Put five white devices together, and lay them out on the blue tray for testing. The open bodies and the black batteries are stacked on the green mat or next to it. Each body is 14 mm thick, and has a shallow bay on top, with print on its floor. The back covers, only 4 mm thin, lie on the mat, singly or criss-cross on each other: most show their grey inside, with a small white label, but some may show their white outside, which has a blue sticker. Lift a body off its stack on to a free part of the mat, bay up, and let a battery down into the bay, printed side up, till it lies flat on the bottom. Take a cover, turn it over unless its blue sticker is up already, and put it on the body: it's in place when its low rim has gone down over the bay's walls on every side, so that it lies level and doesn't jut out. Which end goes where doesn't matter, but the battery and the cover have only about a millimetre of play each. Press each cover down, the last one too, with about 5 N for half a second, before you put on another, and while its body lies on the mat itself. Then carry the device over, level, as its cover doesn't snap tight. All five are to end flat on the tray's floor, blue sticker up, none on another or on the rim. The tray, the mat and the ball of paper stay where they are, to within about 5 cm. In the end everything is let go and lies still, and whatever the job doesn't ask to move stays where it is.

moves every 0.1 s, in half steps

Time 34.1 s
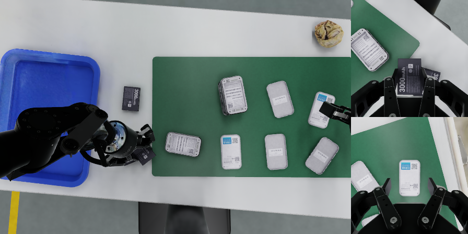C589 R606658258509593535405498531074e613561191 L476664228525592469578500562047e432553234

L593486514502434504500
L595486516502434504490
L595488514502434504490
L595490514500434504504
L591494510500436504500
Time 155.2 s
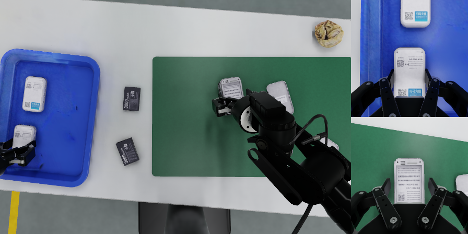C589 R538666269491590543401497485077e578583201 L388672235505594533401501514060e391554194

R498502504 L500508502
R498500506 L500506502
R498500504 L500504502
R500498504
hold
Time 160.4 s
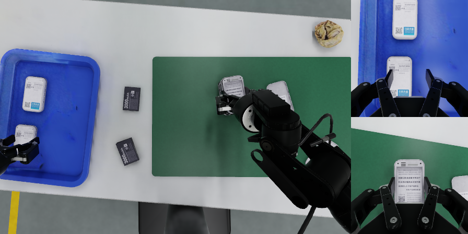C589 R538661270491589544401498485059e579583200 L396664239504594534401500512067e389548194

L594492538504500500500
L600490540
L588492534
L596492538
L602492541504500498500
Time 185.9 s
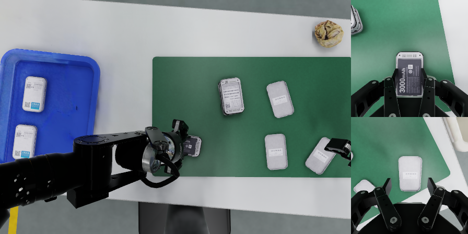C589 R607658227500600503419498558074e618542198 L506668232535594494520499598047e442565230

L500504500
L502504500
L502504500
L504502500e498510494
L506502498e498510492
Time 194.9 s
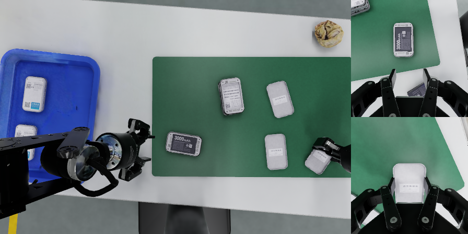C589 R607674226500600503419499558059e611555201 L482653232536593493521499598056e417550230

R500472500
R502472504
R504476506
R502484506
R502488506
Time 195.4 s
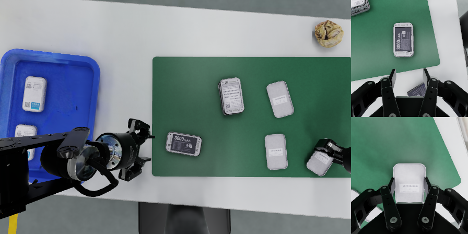C589 R607672226501600502418499558059e613553201 L482653232536593493521499598056e417550230

R502492506
R502494506
R502496506
R500496504
R500498504
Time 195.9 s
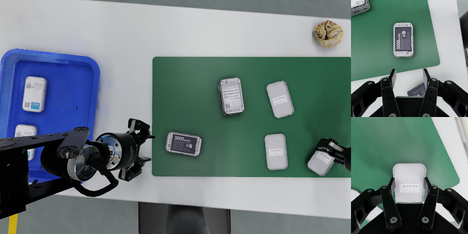C589 R607671226501600503419499558059e613552201 L482653232536593493521499598056e417550230

hold
hold
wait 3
R473496513504498510500e500500500
R394478555512492534500e496500506
R287434608525482567500e493496514
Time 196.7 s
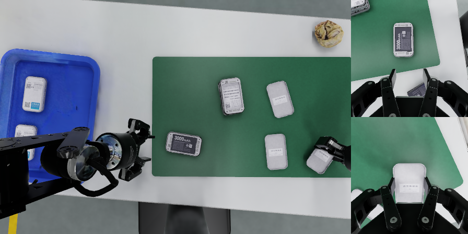C589 R604670229497600505419495558059e613552201 L482653232536593493521499598056e417550230

R296436601523482563500e493496514
R204370638534472591500e489494521
R263386607527476573500e491496516
R312404583521480559500e493496514
R250330597530470581500e489494521
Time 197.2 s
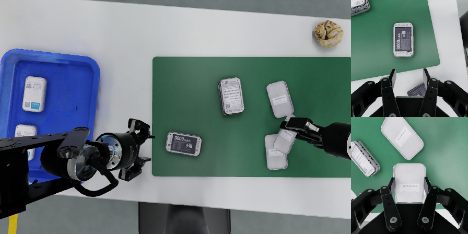C589 R572657245462591515421460547059e612551203 L482653232536593493521499598056e417550230

R297354575523474567500e491496516
R333376560521478555500e493496514
R281294562528466579500e489494519
R322326544523472563500e493494516
R353352535520476553500e493496512
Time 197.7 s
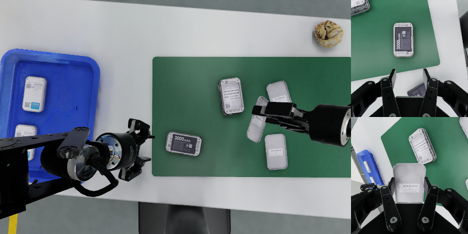C589 R547638254436574519433434533059e611550205 L482653232536593493521499598056e417550230

R319278524527464571500e491492518
R357314515523470559500e493494514
R328242500530458577500e489490521
R368292494523466561500e491492516
R371266478525460565500e491492518
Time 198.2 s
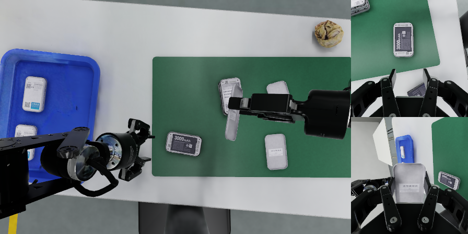C589 R524608257413547514455412514059e610549208 L482653232536593493521499598056e417550230

R397294473521464555500e491494516
R423340473516472543500e493494512
R449388478511480530500
R469428483507486518500
R479456489505490512500
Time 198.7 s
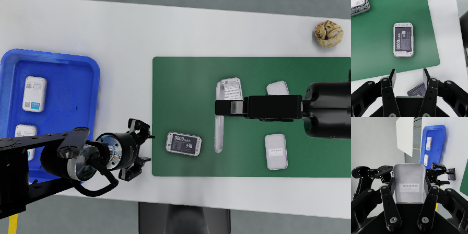C589 R514588255404529506471404503059e609548209 L482653232536593493521499598056e417550230

R488472491504494508500
R490482492502496504500
R494488494
R496496496
hold
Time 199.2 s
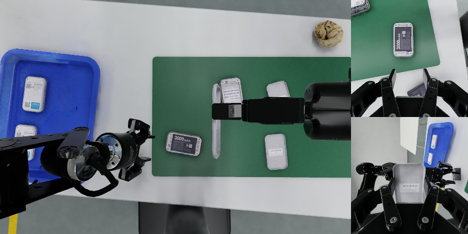C589 R513584253403526504474403501059e609548209 L482653232536593493521499598056e417550230

R502504502
R504506502
R504508504
R504508504
R504506504
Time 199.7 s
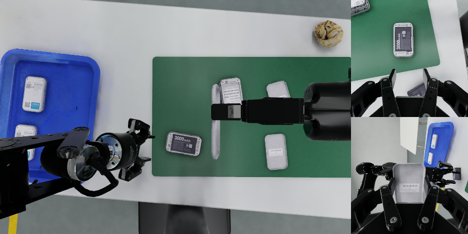C589 R513584253404526504474403501059e609548209 L482653232536593493521499598056e417550230

R504506504
R504504502
hold
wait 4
L512480495490490494500
L522462491477480489500
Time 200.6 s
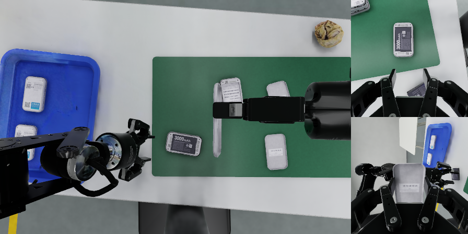C589 R513585254404527504473404501059e609548209 L482653232536593493520500598056e417550229

L533448486467472483500
L541438486461466478500
L547434488457464474520
L550432490455462472520
L552432492453460470514
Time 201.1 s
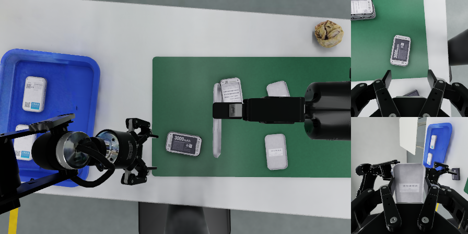C589 R513585254404527504473404501059e609548209 L487645229546587483505517598074e414549228

L552430492451460470500
L552430494449460468500
L550428496449460468500
L550426500449460468500
L548426502448460466500
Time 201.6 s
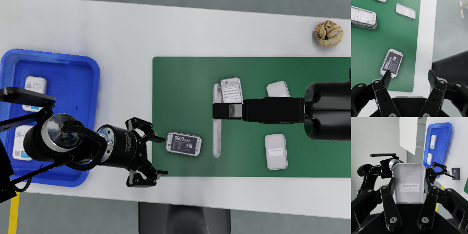C589 R513585253404527504473404501059e609548209 L494636228562574473491541591076e412550226

L548424504448460466500
L546424506448460466500
L544424510450460464500
L541424512450460464500
L539424516450460464500
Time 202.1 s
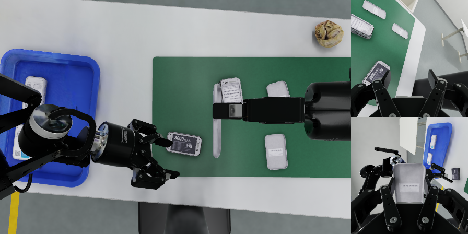C589 R513585253404527504474404501059e609548209 L500626228578556470483564575076e410552223

L537422518450460464500
L533422523450460462500
L531422525452460462500
L527422529452462460500
L525422531452462460500
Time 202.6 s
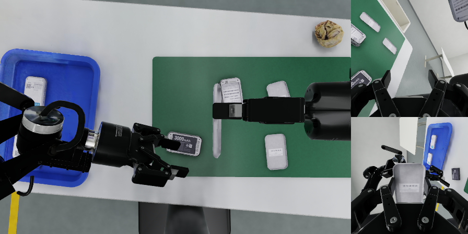C589 R513585253404527504474404501059e609548209 L505616231591534476484582555076e408556219

L522422533454462460500
L518424535454460460500
L514424537454460458500
L510426540456460458500
L508426542456460456500
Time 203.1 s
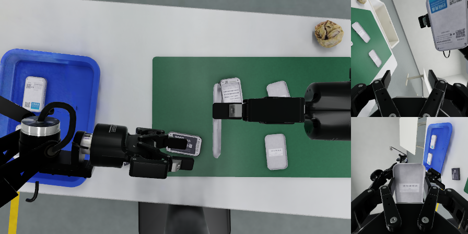C589 R513585253404527504474404501059e609548209 L508606235599513489492594533076e405564211

L506424542458458456500
L502426544460458456500e495540444
L500426544460458456500e497538444
L494430546462458456500
L492432546462456456500
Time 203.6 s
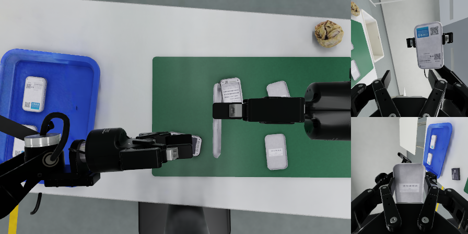C589 R513585254404527504474404501059e609548209 L508596241600493506506599516076e404570204

L486434549464456454500
L484436549466454453500
L486450539472464463500e511540437
L487464529481474473500e510532450
L491476518487484483500
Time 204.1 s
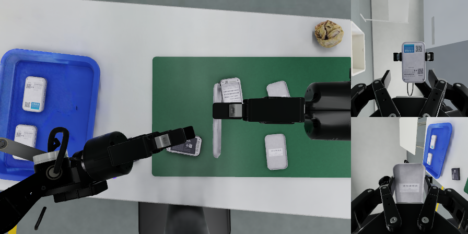C589 R513585254404527504473404501059e609548209 L506588246593476527524597503076e405574196

L495486512492490490500
L498490506496494494500
L500494504498496496500
L500496502
hold
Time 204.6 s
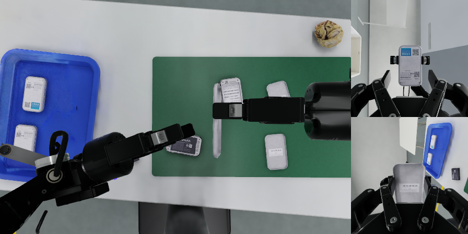C589 R513585254404527504473404501059e609548209 L506587248591473532528596501076e406576193

hold
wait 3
L516496499
L530494499
L530492499
L536490498e523524487
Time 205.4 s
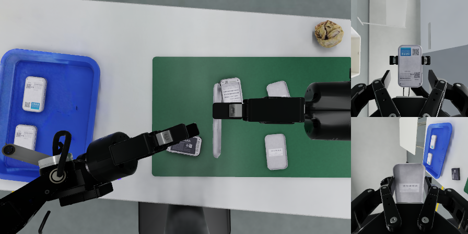C589 R513585254404527504473404501059e609548209 L507586248591473532528596502076e406577193

L534490498e525528483
L534488500
L530490501
L524492501
L516494499
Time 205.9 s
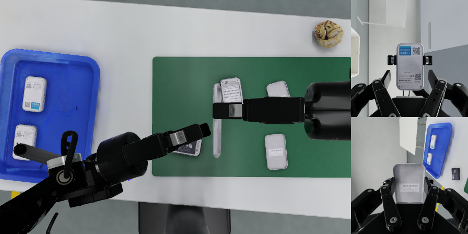C589 R513585254404527504473404501059e609548209 L512585248591473532528596502076e410580192

L510496500e511512487
L512496499e513514485
L514496499
L516496499
L518496499
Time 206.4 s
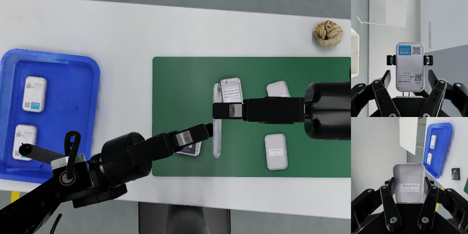C589 R513585254404527504473404501059e609548209 L514584248591473532527596502076e412582191

L514496499
L510498500
L506498500
hold
hold
